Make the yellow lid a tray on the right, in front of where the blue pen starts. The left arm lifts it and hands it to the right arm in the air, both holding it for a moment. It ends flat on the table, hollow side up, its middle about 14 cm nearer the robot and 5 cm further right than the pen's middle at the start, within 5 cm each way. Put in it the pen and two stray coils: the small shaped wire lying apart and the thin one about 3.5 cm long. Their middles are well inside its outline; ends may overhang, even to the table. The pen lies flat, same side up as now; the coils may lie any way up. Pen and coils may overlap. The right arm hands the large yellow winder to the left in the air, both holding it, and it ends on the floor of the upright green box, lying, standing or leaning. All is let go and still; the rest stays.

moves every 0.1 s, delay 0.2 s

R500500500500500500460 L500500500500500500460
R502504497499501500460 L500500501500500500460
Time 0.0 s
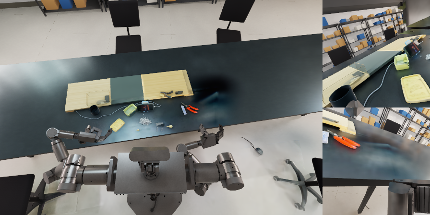C561 R600800362500537593405470512124e581797270 L385795361499535594600497503129e350782284

R502504497499501500477 L500500501500500500460
R501502498499500500469 L500501500500500500460
R501502498499500500516 L500501500500500501516
R501503498
hold
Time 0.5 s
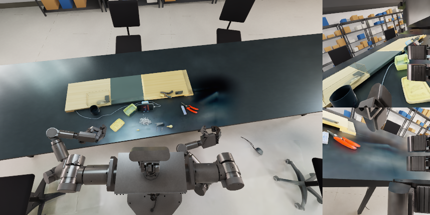C561 R600799362500537593405470512046e581797270 L385795361498535594600497503041e350782284

hold
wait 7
R499501502499499500500e500500501
R496504506496497501500e501500503
R491508513493494501500e503501505
R486511519490491500500e506501508
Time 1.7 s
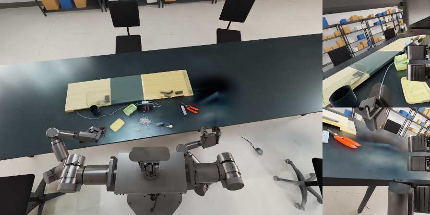C561 R600800362499539592405470512047e581797270 L385795361499535594600497503037e350782284

R481513523487488500500e508501510
R476515525485484500500e510501511
R471516526483481498500e512501512
R466516526482479496500e513501515
R461515525482477495500e514500517
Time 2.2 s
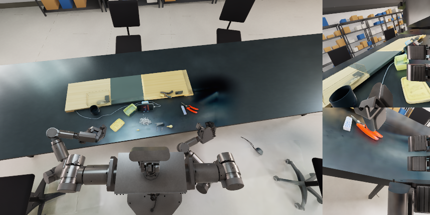C561 R590808373481560578404473498047e585798275 L385795361499535594600497503037e350782284

R458514521483475493500e514500517
R454511517483472490500e516499517
R453509513484470488500e517498518
R453506509487469487500e517497518
R454504504489469486500e517496518
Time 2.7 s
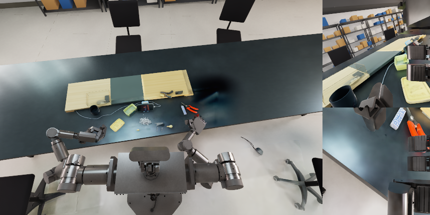C561 R568816383465586538410481461047e592797283 L385795361499535594600497503037e350782284

R457502499491470486500e516496518
R460499496493470485500e515495517
R462497493496471485500e515494516
R465496491498472486500e515494516
R470495489499474487500e514494514
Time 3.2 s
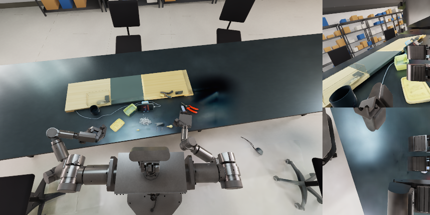C561 R545817383481598505441493420048e601795293 L385795361499535594600497503037e350782284

R474494489501477489500e512494513
R477494489502479490500e511494511
R481494490502482491500e509495510
R485495491502486494500e507495508
R490496494501491496500e505497505
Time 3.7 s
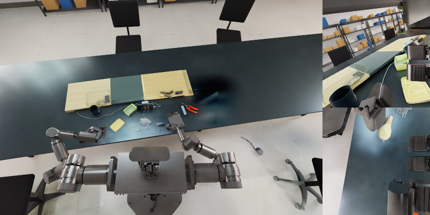C561 R531815377504600502480503402048e607792299 L385795361499535594600497503037e350782284

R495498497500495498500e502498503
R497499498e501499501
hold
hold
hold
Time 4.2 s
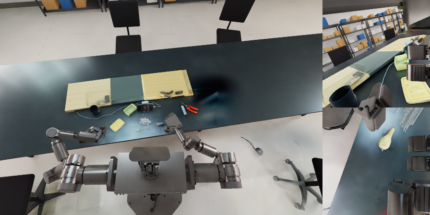C561 R527813375508600504493505400048e609791302 L385795361499535594600497503037e350782284

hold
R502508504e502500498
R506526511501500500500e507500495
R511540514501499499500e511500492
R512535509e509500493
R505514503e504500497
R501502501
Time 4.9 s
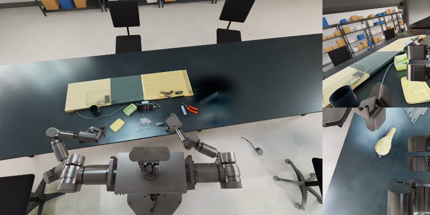C561 R530824379509600505494506400048e612791300 L385795361499535594600497503037e350782284

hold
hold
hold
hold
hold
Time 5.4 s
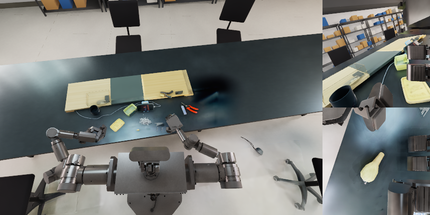C561 R531827379509599505494506400048e613791299 L385795361499535594600497503037e350782284

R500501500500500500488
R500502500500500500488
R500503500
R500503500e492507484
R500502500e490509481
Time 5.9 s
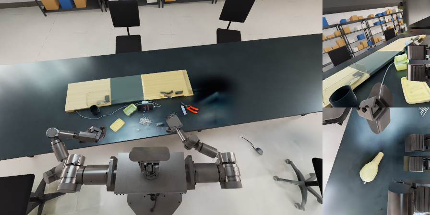C561 R531827380509599505494506400033e612791299 L385795361499535594600497503037e350782284

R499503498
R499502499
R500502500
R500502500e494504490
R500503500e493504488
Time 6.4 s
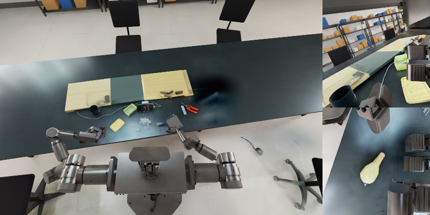C561 R531828380509599505494506400034e610793294 L385795361499535594600497503037e350782284

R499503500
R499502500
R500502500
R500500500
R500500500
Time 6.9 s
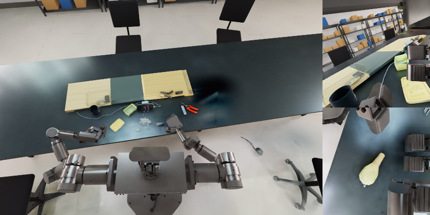C561 R530829380509599506495506400034e608794291 L385795361499535594600497503037e350782284

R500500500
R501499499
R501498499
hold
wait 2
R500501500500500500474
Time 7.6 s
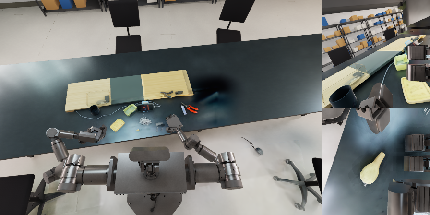C561 R531828380509599506494506400034e608794291 L385795361499535594600497503037e350782284

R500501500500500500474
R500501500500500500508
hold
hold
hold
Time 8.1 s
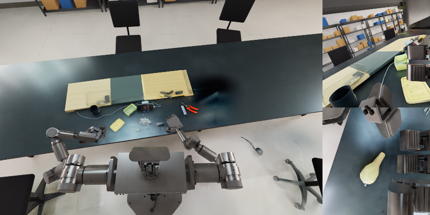C561 R531828380509599506494506400008e608794291 L385795361499535594600497503037e350782284

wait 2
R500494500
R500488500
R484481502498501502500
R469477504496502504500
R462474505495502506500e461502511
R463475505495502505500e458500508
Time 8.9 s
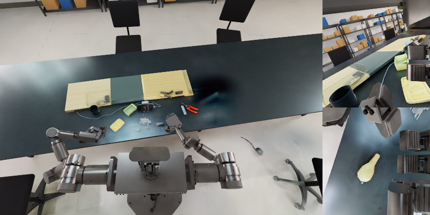C561 R527823380508600503493504400008e605794294 L385795361499535594600497503037e350782284

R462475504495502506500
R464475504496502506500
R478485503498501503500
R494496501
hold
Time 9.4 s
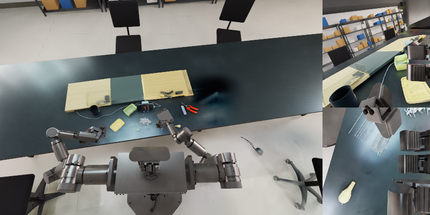C561 R508810382498600496490495401008e586793300 L385795361499535594600497503037e350782284

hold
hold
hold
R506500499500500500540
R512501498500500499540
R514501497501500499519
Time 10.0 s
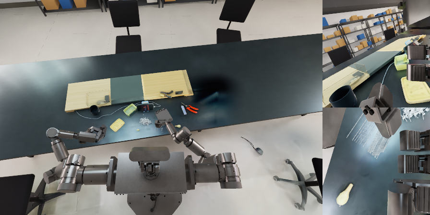C561 R507810382498600495490495401019e585792301 L385795361499535594600497503037e350782284

R514501497e507505487
R514502497501500499500e505505486
R513502497
R513501498501500499500
R513501497
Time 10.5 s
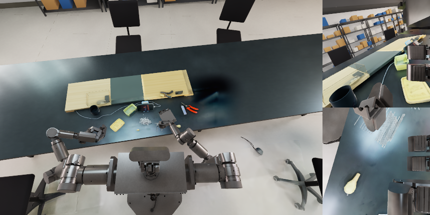C561 R515810381500600497490497401047e589794297 L385795361499535594600497503037e350782284

R513501497501500499500
R514501497e507503490
R514501497501500498500e507503489
R513501497
R514501497
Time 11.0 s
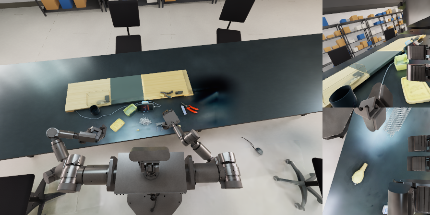C561 R522811380502600499490499401047e595795294 L385795361499535594600497503037e350782284

R513501498501500499500
R513501498
R513501497501500499500
R514501497501500498500
R514501497
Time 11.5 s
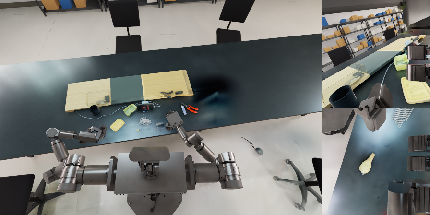C561 R529811378504600500490500401047e601795291 L385795361499535594600497503037e350782284

R514501497501500499500
R513501497e510500491
R512501498501500499500
R507501499
R507501499
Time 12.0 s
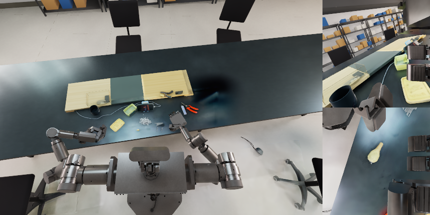C561 R536812377506600502490502401047e607795288 L385795361499535594600497503037e350782284

R508501498501500499500
R509501498
R507500498
R507500499
R506501499
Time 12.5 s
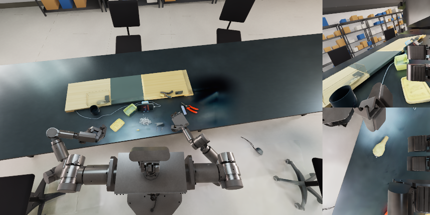C561 R540812376507600503490504401047e610795286 L385795361499535594600497503037e350782284

R505501499501499499500
R505500499
R505500499
R504500499
R503500499
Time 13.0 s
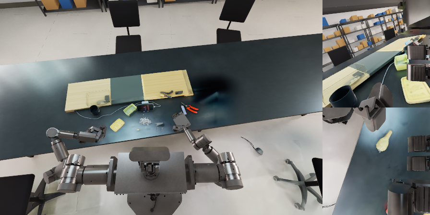C561 R543812376508600504491505401047e614794285 L385795361499535594600497503037e350782284

R503500500
R503500500
R503500499
R502500499
R502500500501500499500
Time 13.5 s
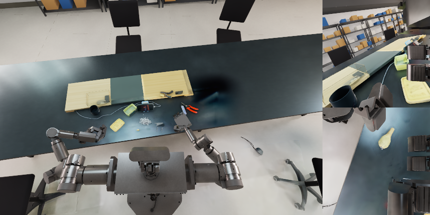C561 R545812376508600504491505401047e616794284 L385795361499535594600497503037e350782284

R502500500
R502500499
R503500499
R503500500
R502500500
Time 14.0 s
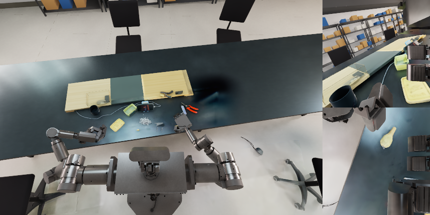C561 R546813375509600504491505401047e616793283 L385795361499535594600497503037e350782284

R502500500
R502500500
R502500499
hold
hold
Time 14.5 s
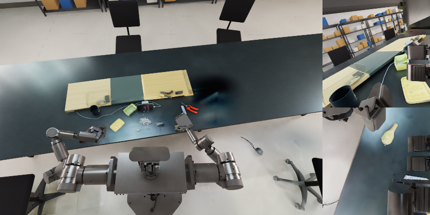C561 R548813375509599505491506401047e618793283 L385795361499535594600497503037e350782284

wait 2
R500508504e497501498
R500526512501501500500e495502496
R500539515e494502496
R502534511500500499500e495502497
R502514504e498501499
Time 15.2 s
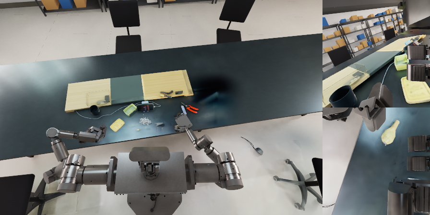C561 R548820378508600505490506401047e617793282 L385795361499535594600497503037e350782284

R500502501
hold
hold
hold
R500501500500500500488
R500502500500500500488
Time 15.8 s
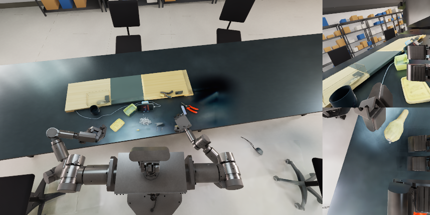C561 R548826380509599505490506401047e616794281 L385795361499535594600497503037e350782284

R501502500500500500505
R500502500
R500502500
R500502500
R500502500
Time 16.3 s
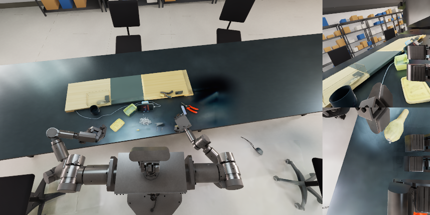C561 R548827380509599505490506401034e616794281 L385795361499535594600497503037e350782284

R500503500
R500502500
R500502500
R500503500
R500503499
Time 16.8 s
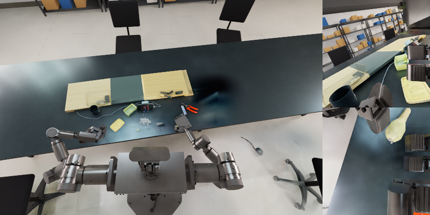C561 R548828380509599505490506401034e615794281 L385795361499535594600497503037e350782284

R500502500
R500502500
R500502500
R500500500
R500500500
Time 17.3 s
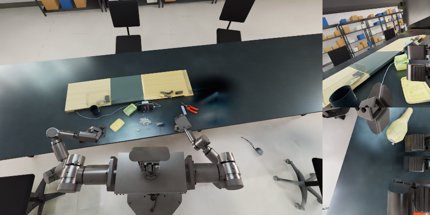C561 R548829380509599505490506401034e615794280 L385795361499535594600497503037e350782284

hold
hold
R500501500500500500475
R500501500500500500475
hold
hold
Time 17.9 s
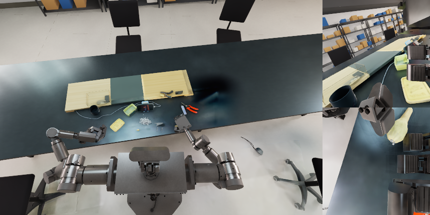C561 R548829380509599505490506401016e615794280 L385795361499535594600497503037e350782284

hold
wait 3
R500494500
R500488500
R484482501498500502500
R469477503496501504500
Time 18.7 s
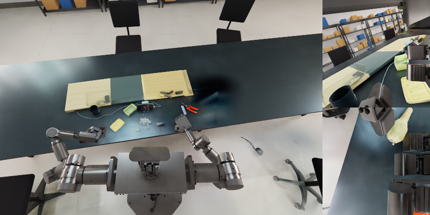C561 R548828380509599505490506401014e614794281 L385795361499535594600497503037e350782284

R462474504496501506500
R463474504496501506500
R464475504495501505500
R462474504495501505500
R479485502498500503500
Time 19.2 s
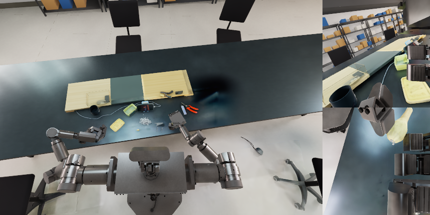C561 R532816381502600498488498401014e605795290 L385795361499535594600497503037e350782284

R494495501
hold
hold
hold
R495499502e495499503
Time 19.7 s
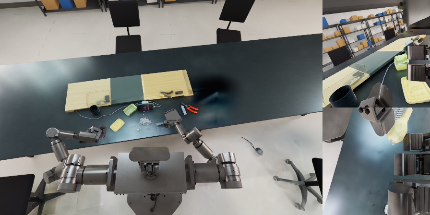C561 R524810382498600495488494401014e595794297 L385795361499535594600497503037e350782284

R483498508498501501500e482496512
R467493515496501501500e465491524
R451485517494500500500e451483533
R440475515494499500500e443474537
R435466510495498499500e442466535
R438462503496497498500e446461530
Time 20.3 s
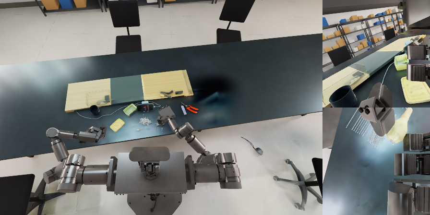C561 R509807387499599488487487402014e581789305 L385795361499535594600497503037e350782284

R445461497497496498500e453460523
R456465494498497498500e463465516
R475478495499498498500e478478508
R490490498e491491502
R498498499
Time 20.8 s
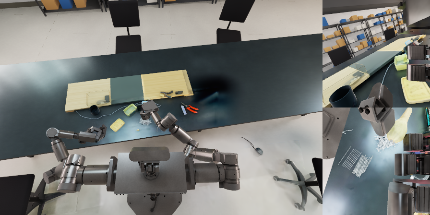C561 R481790387503598481492482402014e557772318 L385795361499535594600497503037e350782284

hold
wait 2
L511492503504504504500
L522485506509509508500
L525482507510510510500e485484510
L524482507509510510500e480479510
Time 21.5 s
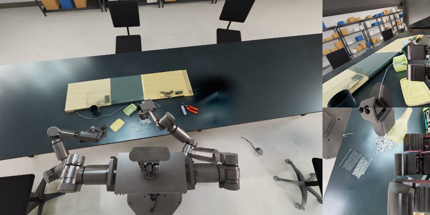C561 R480788387504598481492481402014e555770319 L388793362501531595600501498037e350781286

L524482507510511511500
L524482507510510511500
L524482507510510510500
L525481507510511510500e491477522
L514489505506506506500e490482512
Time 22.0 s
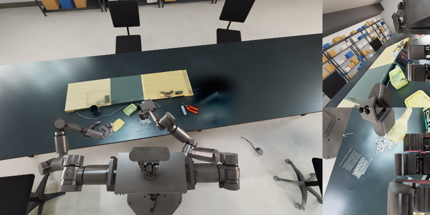C561 R480788387504598481492481402014e555770319 L401783365516516598596523481037e344774294

L502496502
hold
hold
L501502501e501501500
L505506502500501501500e504502502
L510511504501501503500e507503506
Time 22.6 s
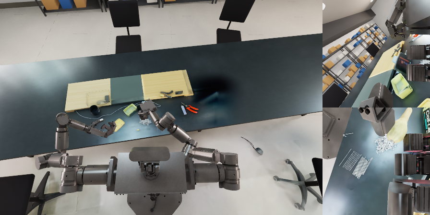C561 R480788387504598481492481402014e555770319 L406779367521510597592531477037e343768299

L516516507502502505500e511504509
L521519508502504507500e514504512
L526521508503505508500e518504515
L530522508505507510500e520504517
L533523508506508512500e522502519
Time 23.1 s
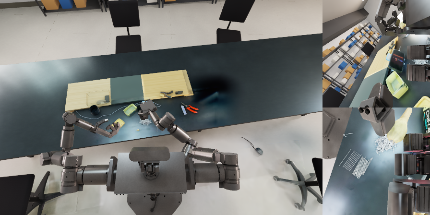C561 R480788387504598481492481402014e555770319 L414788370525510596588540473037e348770303

L536522507508510513500e523500520
L537518507511512514500e524497521
L536515509514513517500e525495523
L537510509516515518500e527492524
L535505509518516518500e526490523
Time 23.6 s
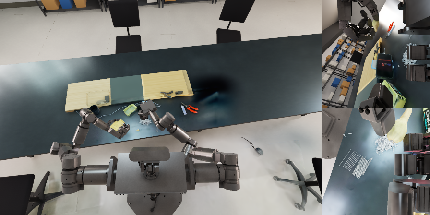C561 R480788387504598481492481402014e555770319 L432799374541504591569564466037e360770314

L533501510520516518500e525488521
L531496511521516517500e524486520
L527491511521515516500e521485518
L525488511522515516500e520484517
L523486511520514514500e518485515
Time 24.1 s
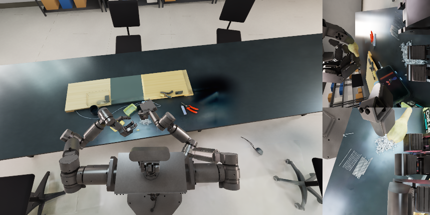C561 R480788387504598481492481402014e555770319 L450801379567493574533592479038e373764325

L520485510518511512500e515486512
L515487507515509509500e512488509
L512488505512507507500e508491506
L507493503507504504500e505495504
L503497501502502501500e502498501
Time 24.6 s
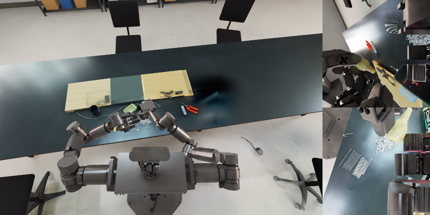C561 R480788387504598481492481402014e555770319 L460794384583489555509599506038e381757332

hold
hold
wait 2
L512499501e513500502
L534497502e535500504
L540495500e540499503
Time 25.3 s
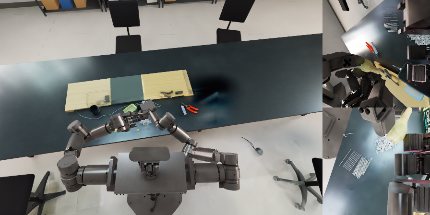C561 R480788387504598481492481402014e555770319 L462793385584490553506599509038e383756333

L521497499e521499501
L505499500
hold
hold
hold
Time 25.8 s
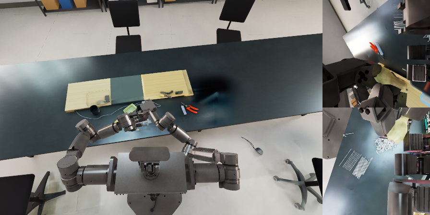C561 R480788387504598481492481402014e555770319 L473792385585489552507599510038e393756334

L500500500500500500462
L500500500500500500462
hold
hold
hold
hold
